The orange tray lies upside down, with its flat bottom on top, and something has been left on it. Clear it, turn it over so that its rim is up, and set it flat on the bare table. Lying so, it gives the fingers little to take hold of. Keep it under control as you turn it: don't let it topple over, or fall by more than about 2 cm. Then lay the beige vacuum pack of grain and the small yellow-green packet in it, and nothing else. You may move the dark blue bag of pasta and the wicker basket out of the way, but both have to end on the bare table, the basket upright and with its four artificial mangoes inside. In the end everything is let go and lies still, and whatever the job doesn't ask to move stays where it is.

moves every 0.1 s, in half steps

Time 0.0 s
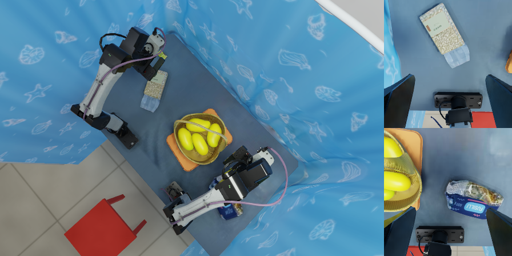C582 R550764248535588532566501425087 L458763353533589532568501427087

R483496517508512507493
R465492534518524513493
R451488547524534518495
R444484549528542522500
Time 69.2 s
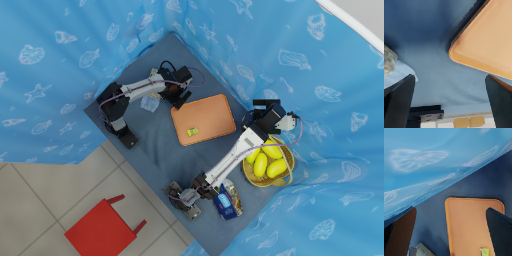C582 R574774307544575549513549414086 L476824331512599493576486436086

L455468573504484477500
L457466574506484478500
L456466575508486478500
L456466575508486478500
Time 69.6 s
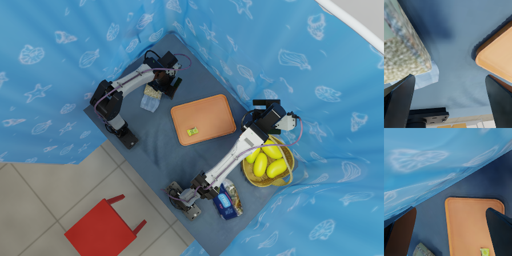C582 R574774307544575549513549414086 L467823343519598495583481448086

L456468575510486479500
L455470573510486479500
L462470568511488481500
L476470556513492482500
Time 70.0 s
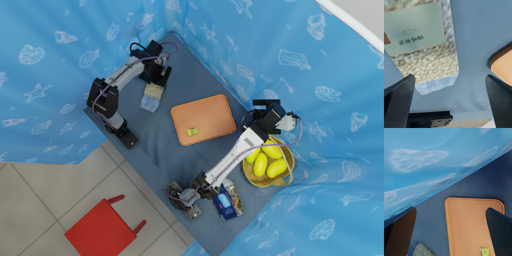C582 R574774307544575549513549414086 L459822353524597498588477459086

L485478548514494483500
L490484542514496483500
L490490542515496486500
L488494535513496488500
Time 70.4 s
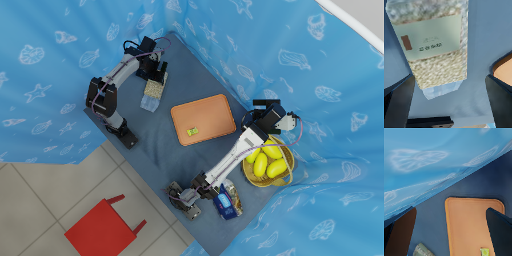C582 R574774307544575549513549414086 L456822358528596502589474464086

L491496529511498491500
L492496525509498489500
L493496523508498491500
L492498522508498491500
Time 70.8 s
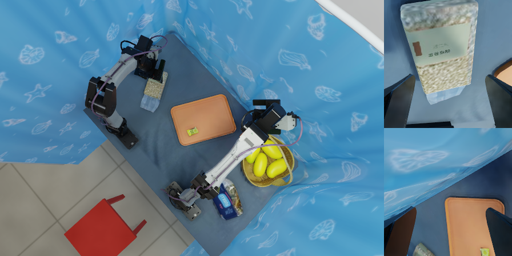C582 R574774307544575549513549414086 L454823360530595504590473466086

L492500522509498492500
L494498519508500494500
L497496516507502495500
L501492514507504495500
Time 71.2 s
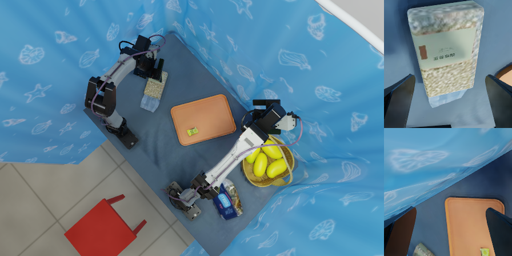C582 R574774307544575549513549414086 L453824361531595506590472468086

L499492513505504494500
L499492513505504494500
L498492511505504494500
L499492510505502497500
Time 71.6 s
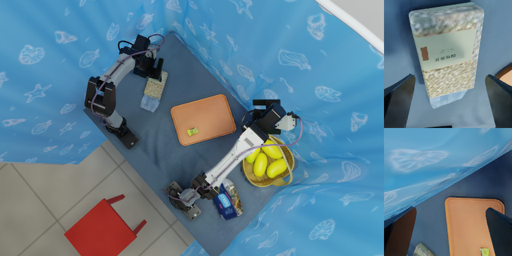C582 R574774307544575549513549414086 L453824362532594506590471467086

L502494507
L502494504
L502494504
L502494501
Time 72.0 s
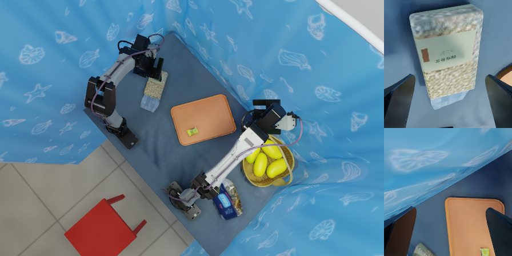C582 R574774307544575549513549414086 L453824363533594507589471466086

L502494501
L502494501
L502494501
L502494501
L502494501
L502494501
L502494501
L502496501
L502496501
L500496503
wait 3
L496510499
L490522496
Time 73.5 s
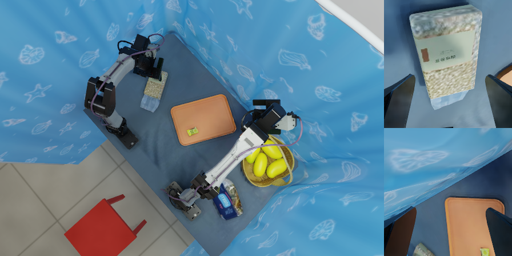C582 R574774307544575549513549414086 L453824363533594508589471466086

L490534494
L488546487
L489542485
L492536488
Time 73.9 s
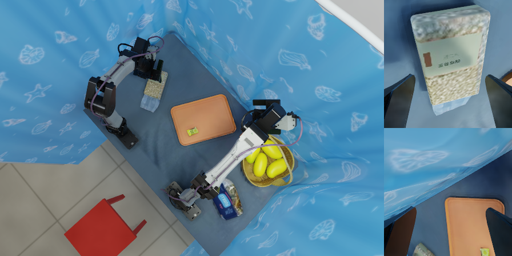C582 R574774307544575549513549414086 L453827362533594508589471466086

L499530489
L503526487
L509524484
L511524481
